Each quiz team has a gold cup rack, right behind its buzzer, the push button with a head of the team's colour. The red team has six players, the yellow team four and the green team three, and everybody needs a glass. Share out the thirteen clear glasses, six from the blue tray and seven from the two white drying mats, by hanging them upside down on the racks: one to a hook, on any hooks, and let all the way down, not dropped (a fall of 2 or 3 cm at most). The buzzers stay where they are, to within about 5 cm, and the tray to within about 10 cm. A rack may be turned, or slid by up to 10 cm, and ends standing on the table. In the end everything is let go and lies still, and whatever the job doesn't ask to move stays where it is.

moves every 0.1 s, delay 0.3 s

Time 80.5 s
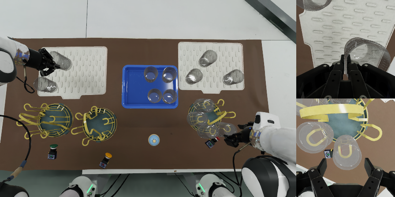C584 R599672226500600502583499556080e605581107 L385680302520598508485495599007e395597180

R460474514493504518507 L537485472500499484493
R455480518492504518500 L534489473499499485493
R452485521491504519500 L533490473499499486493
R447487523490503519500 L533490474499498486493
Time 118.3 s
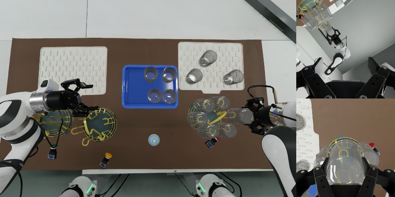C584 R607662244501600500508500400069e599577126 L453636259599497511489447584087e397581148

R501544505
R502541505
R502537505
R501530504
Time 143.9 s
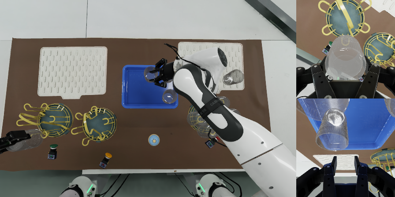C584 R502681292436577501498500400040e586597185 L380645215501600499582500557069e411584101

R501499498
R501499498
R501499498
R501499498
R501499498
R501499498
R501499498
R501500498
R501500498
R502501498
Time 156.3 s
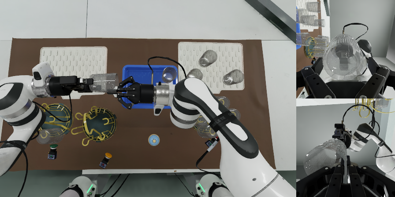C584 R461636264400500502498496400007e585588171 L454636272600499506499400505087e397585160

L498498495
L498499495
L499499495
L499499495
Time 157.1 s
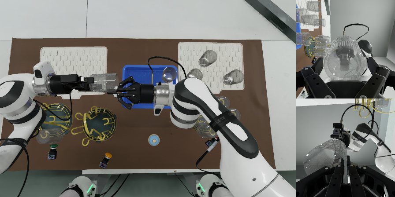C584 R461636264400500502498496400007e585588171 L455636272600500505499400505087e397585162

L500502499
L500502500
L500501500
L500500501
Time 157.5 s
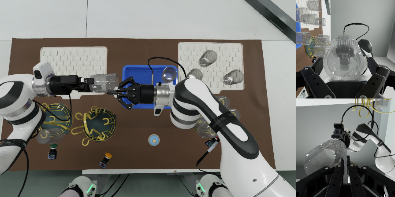C584 R461636263400500502498496400007e585588171 L455636271600500505500400505087e397585161

hold
hold
hold
hold
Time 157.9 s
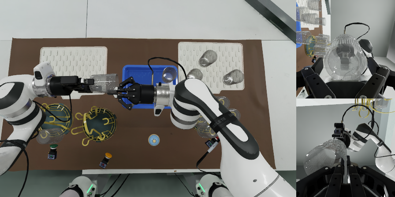C584 R461636263400500502498496400007e585588171 L455636271600500505500400506087e397585161

hold
hold
L500500500500500499460
L500500500500500499460
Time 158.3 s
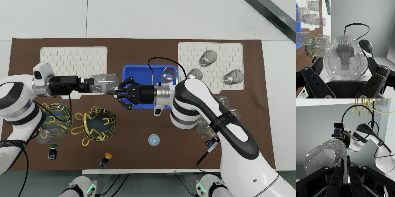C584 R461636263400500502498496400007e585588171 L454636271600500505500400506087e397585160

L500500500500500499460
L501500500500500499460
L501499500500501499460
L501499500500501499460
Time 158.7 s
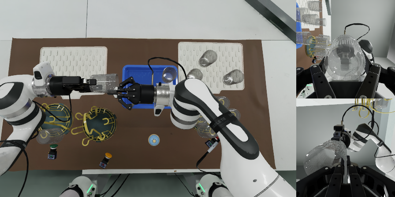C584 R461636263400500502498496400007e585588171 L454636271600500506500400506069e397585160

R500501501500500500533 L501499500500501499460
R500501501500500500533
R504501501500500500533 L499499500
R507501501500500500522 L496498501
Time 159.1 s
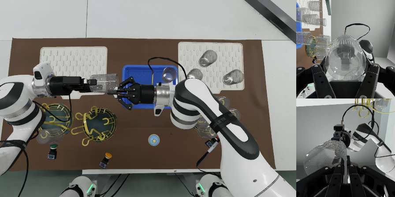C584 R461636263400500502498496400007e585588171 L454637271600500506500400506068e397585160

R514502501500500500510 L491498501
R519502499 L487498501
R527505497499499497500 L481498498501501502490
R533508495499499494500 L477500495502502506490
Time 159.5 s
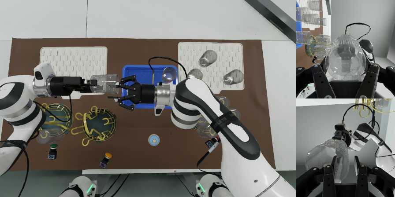C584 R462636264400500503497497400040e585588170 L454637271600500505500400506068e397585160

R541515493499498487500 L469501488504504513490
R545521491500498482500 L463499483505506518490
R547526490499499478500 L457495478506507522490
R547531491500500476500 L455493476507507523490
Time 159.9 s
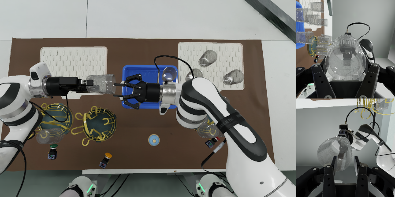C584 R468637265400504504496496400040e587586168 L450638270600503505503400506068e396585160

R534526491500500481500 L465491482505505518490
R533529491500500481500 L466493482504505518490
R534534492499500478500 L465497481504505521490
R538539493499500475500 L459499481504506524490
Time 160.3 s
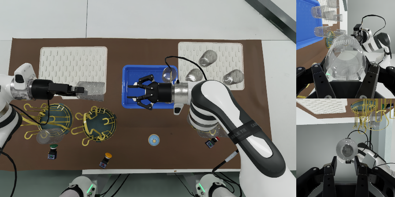C584 R480642265403523503496498400040e590583163 L439640264597524500524403499068e395583155

R541539493500501474500 L455498482505505526490
R542538493500501474500 L452496485505505526490
R542538492500501474500 L452496487505504527490
R542538492500500474500 L452496491506504527490
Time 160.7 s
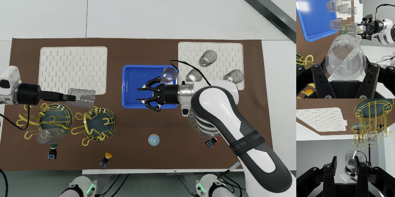C584 R490651264410544503496498400040e592582159 L429641256590543495543410492068e394581148

R542538492500500474500 L452497494506504527490
R542538493500500474500 L452497498506504527490
R542538493500500473500 L452498500507504527490
R542538493501500473500 L452498504507504527490
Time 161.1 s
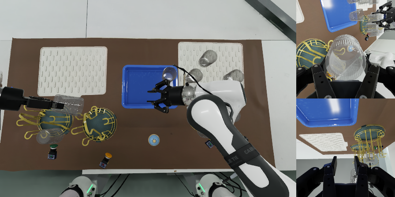C584 R501661263425566504495500400040e593580156 L416642250575566491564425484068e394580142

R542537494501500474500 L453497506508505527490
R541536494501500474500 L452497508508505527490
R538534494501500475500 L453496510508506526490
R527525495501500481500 L465495509506504519490
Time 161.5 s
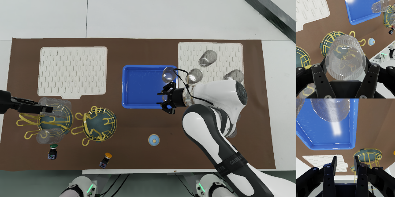C584 R513671262445584504495501400040e594580155 L402644248554584491581445477068e394579139

R521521495501500484500 L468494510506504517490
R517518496501499485500 L469494510506504517490
R515518496500499486500 L469494510506504517490
R510515496500499489500 L476493508505503513490
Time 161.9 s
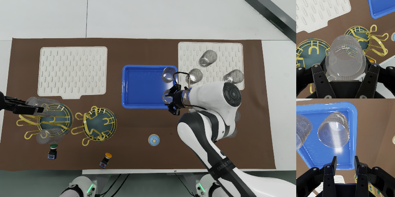C584 R524679261465594505494503400040e594580155 L391645248533594493589466470068e395579137

R507514496499499492500 L479493507505503512490
R506513496499499493500 L480493507505503511490
R506512496499498493500 L480493507505502511490
R505512496499498493500 L482494506505502511490
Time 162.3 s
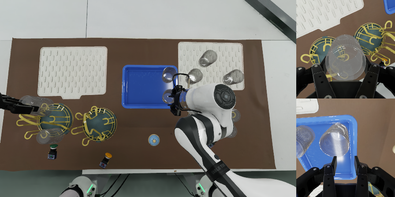C584 R527681261475597507494505400040e593580155 L385646249521598494592479466068e395579136

R504512496498498494500 L483494505504502510490
R503511497498498495500 L483495504504502510490
R502511497498499496500 L483495503505502510490
R502510498499499496500 L486495503504501508490
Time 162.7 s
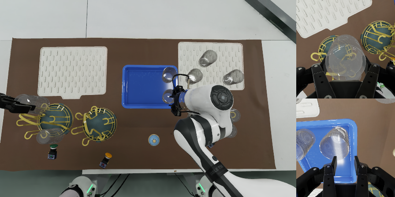C584 R529682261480598507494506400040e593580154 L380646251511599496592488463068e396579136

R501510498499498496500 L490495501504500506490
R501510498499498496500 L492495501503500504490
R500509499499499497500 L492495501503500504490
R500507500 L492495501503499504490
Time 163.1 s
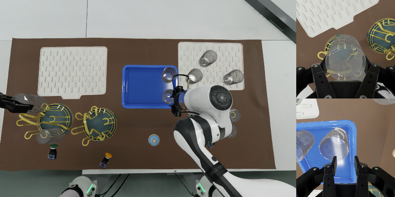C584 R529682261480598507494506400040e593580154 L378646251505600497592495461068e396579136

R501504502 L492494502503499503490
R501501503 L494495501503499502490
R501498503 L497496500
R501497503 L498498499
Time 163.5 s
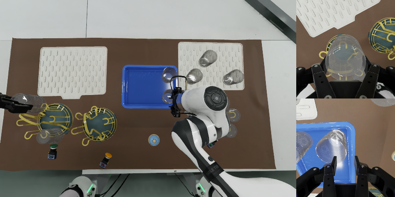C584 R529685259484598506496505400040e593580155 L377646251502600498592497460068e396578135

R500497503
R499497502
R499498502
L500501502
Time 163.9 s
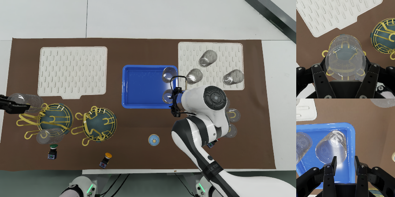C584 R530685260484599506495505400040e593580156 L376644251501600500592499460068e396578133

hold
hold
hold
hold
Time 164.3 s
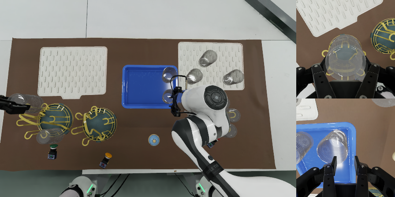C584 R530685260484598506495505400040e593580156 L376644251501600500592499461068e396578133

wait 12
R500506500500500495500 L500504501
R501513500500500490500 L500509500
R499523499500500487500 L500519500
R496531499500500486500 L500528499
R495532499500500490500 L501534497
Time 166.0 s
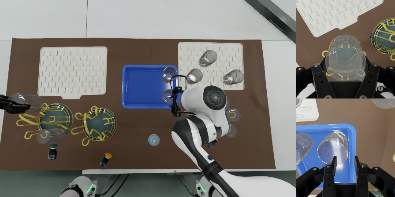C584 R531686260487599507496506400040e592581156 L376645251501600500592499461068e396578134

R494531500500500495500 L501537495
R495522501 L501536494
R496515502 L501534493
R496507502 L500534492
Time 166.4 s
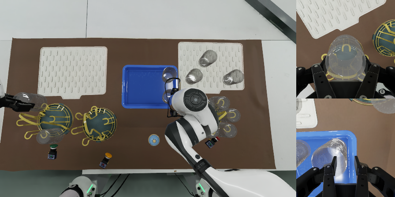C584 R531693260499600507497507400040e590582160 L376650253501600500592500461068e396578135

R497502501 L500534492
R497500501 L500537492
R497500501 L500539493
R497500501 L500540493
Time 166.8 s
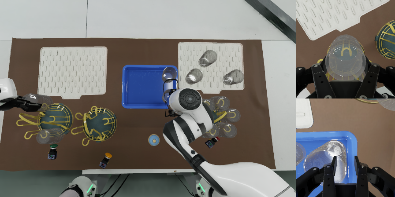C584 R531699260501600506497506400040e589584164 L376661253501600500592500461068e396579136

R497500501 L501541493
R497500500501500500460 L501538493
R499500499501500500460 L501535494
R500501499500500500461 L501527494
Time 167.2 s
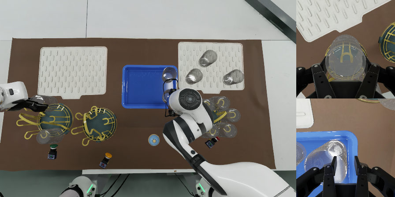C584 R531699260501600506497507400040e589584164 L376671253500600500592500461068e396579138

R501501499500500500476 L501521495
R502501499500500500491 L501512495500500499520
R501501499500500500492 L501507495500500499520
R501501499500500500492 L501504495501500499520
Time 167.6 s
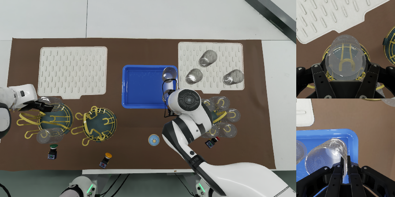C584 R530699260500600507497507400009e588584164 L376680253500600499592500461068e396579141

R501501499 L501503494501500499515
R501501499 L501504493
R501501499 L501504492
R501501499 L501504492
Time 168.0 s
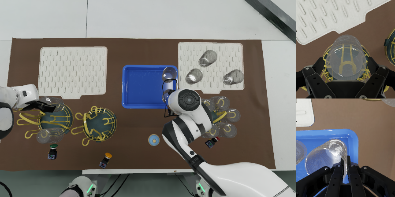C584 R530699260500600507497507400008e588584164 L376682253500600500592500461087e396579141

R501501499 L501503493
R501501499 L501501494
R501501499 L501499495
R501501499 L501498497
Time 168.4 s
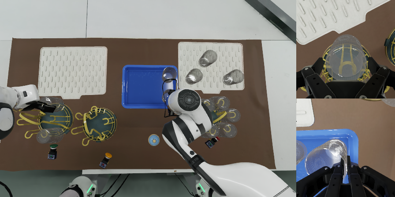C584 R530699260500600507497507400008e588584164 L376683253500600500592500461087e396579141

R501501499 L501498499
R501499499
R501497499
R501492499 L501499501
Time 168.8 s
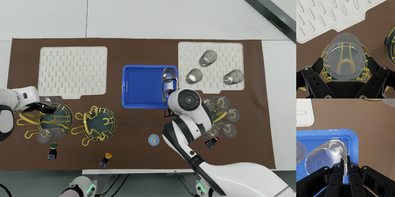C584 R530699260500600507497507400008e588584164 L376683252500600500592500461087e396579140

R501487499 L501497501
R500477498500500503492 L501489501
R498468497500500505492 L501482501
R493456495499500512492 L501471501
R488448492499499518492 L501463501
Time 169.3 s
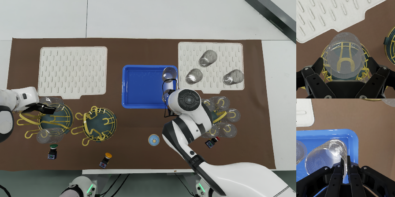C584 R530699261500600507497507400008e588584163 L376682251500600500592500461087e396579139

R485444489499498522492 L501456501
R484444487499498524492 L501453501
R482449486499498525492 L505454501497500497500
R479453485500498526492 L509456502497500494500
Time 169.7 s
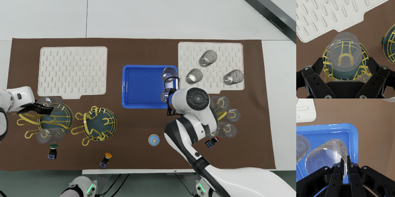C584 R527691261490599507494507400008e590582160 L376676251500600502592501461087e396579136

R477458485500498526492 L520461503497500487500
R474461486501497526492 L527465504497501482500
R472464487501498526492 L535471504497501478500
R469465488502498526492 L540476505497500476500
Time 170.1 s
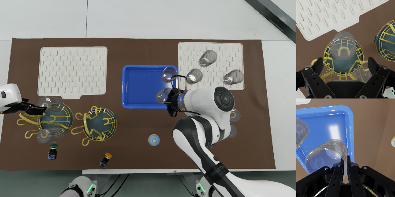C584 R522679258467594505493503400008e593580153 L378663251504600502592497462087e396578133

R477471491502498519492 L530485505497500483500
R474469491503498519492 L533489506497501483500
R468465491503498522492 L539491507497501481500
R459460491503498526492 L546491507497501477500
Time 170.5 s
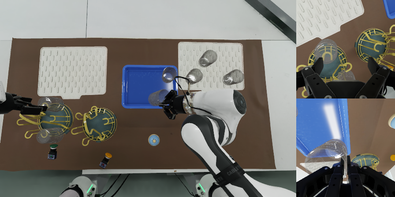C584 R515673255446584503492499400008e595579150 L388655251526596503590477462087e395578133

R455457491503497527492 L547492508497501475500
R452455493503497527492 L547494507497502475500
R450453495503497527492 L546496506497502476500
R459460496503497521492 L534499504497502483500
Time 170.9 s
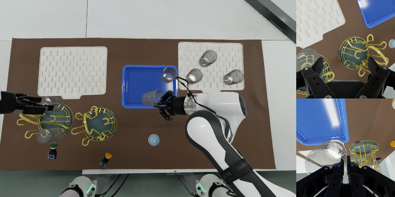C584 R507669254431572504491497400008e595579149 L400651252546589505583459463087e395578133

R458460501502496521492 L533499503497502483500
R454458505502496522492 L536497502497502482500
R455459508503496521492 L532497502497502483500
R451458514503496522492 L533498502497502483500
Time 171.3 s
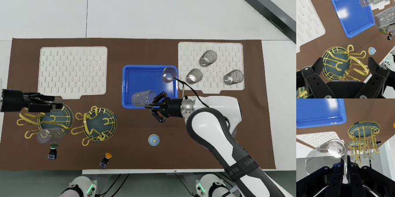C584 R497662252418557505491495401008e594579149 L412649254565576505572441462087e394579136

R447455518503496523492 L534498502497502482500
R447455519504496523492 L533498502497502483500
R446454522504497524492 L535498502498502482500
R445452524504497525492 L537497502498502481500
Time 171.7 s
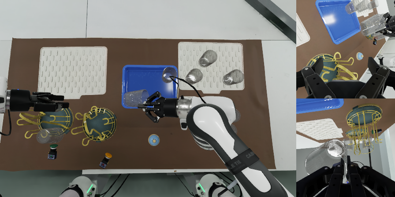C584 R488656252411544504492492401008e593579152 L422647255577564505561430463087e394579137

R449453523504497523492 L534498502498502482500
R450452524504497524492 L538497502498502480500
R450451525504498526492 L543496502498502478500
R457454522505498524492 L547495503498502475500
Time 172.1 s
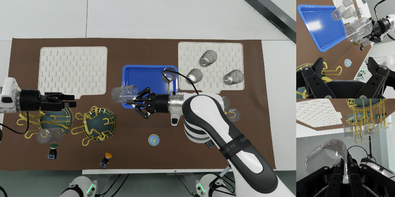C584 R477650256404529504493490401008e589582159 L432645256587549506547420463087e395579139

R464458519505498521492 L548496503498502474500
R474462515505498516492 L543497504499503475500
R481463511505499514492 L538497505499503476500
R485464508505499512492 L529496509499503481500
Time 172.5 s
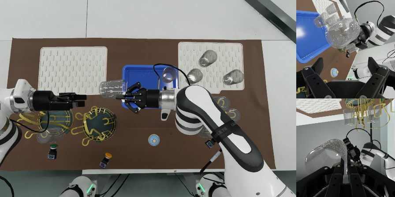C584 R468646260401515503495489401008e586585165 L442642256595531507531413463087e395579142

R487464506505499511492 L522496513499502486500
R488465505505499510492 L513494518499502491500
R487465504505499510492 L511490522500503494500
R487469502504498509492 L510491518500505496500
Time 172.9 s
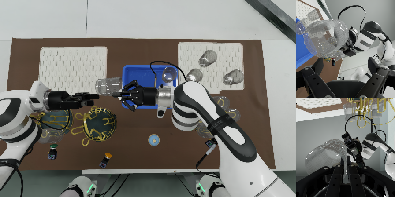C584 R464645262401510503496488401008e584587169 L453641258599507507510408462087e396581148

R490480501503498506492 L510492520500505497500
R497493504501500503492 L508494521499505498500
R503502506 L507495522498504498500
R506505505 L507496519497504498500
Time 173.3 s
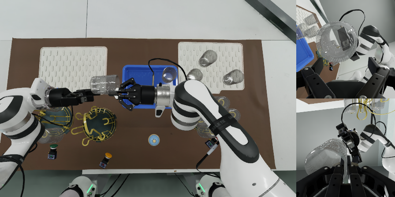C584 R462638262400503502497491400008e584587169 L453639261600502509505408462087e396582151

R505503503 L507496517497504498500
R503500500 L507496516497504498500
R501499497 L506495516497504497500
R499499496 L506495515497504497500
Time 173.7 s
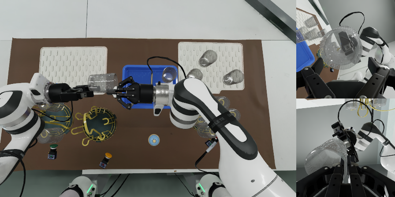C584 R460636264400500502498492400008e584588170 L453638266600502509505408460087e397583154

R500499497 L506496514497504498500
R501499498 L506497513497504498500
R502499499 L506497511496504498500
R502499499 L506498509496504498500
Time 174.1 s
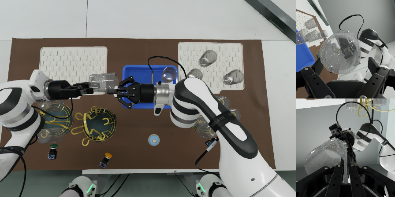C584 R461636264400500502498492400008e584588171 L453637268600501509505408460087e397583156

R502499499 L506498507497504498500
R502499499 L506499506497504497500
R502499499 L506499506497504497500
R502500499 L505500507497503498500
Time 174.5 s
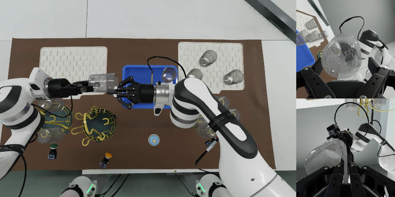C584 R460636264400500502498492400008e584588171 L453637270600502509505408460087e397584157

R502501499 L503500506498502499500
R502502499 L501499504
R502502499 L499498501
R501502499 L498498499
